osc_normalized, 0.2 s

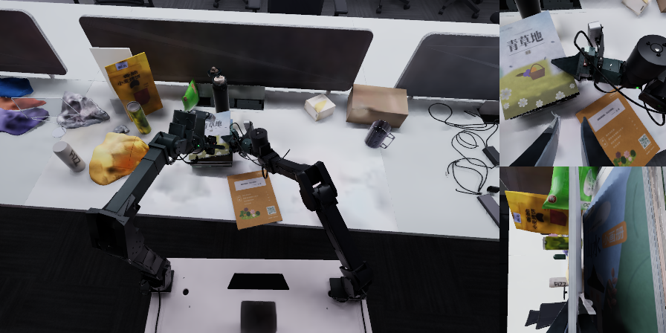R 531 147 94, 48 85 -22, 0 -25 -97, 5. L 401 167 232, 61 -35 -71, -31 -93 19, 22. Camera -166 26 978, 54 1 -84, 3 -100 1

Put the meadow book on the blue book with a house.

[-0.002, 0.001, -0.006, -0.008, -0.004, 0.005, 0.95, 0.000, 0.000, 0.000, 0.000, 0.000, 0.000, 0.51]
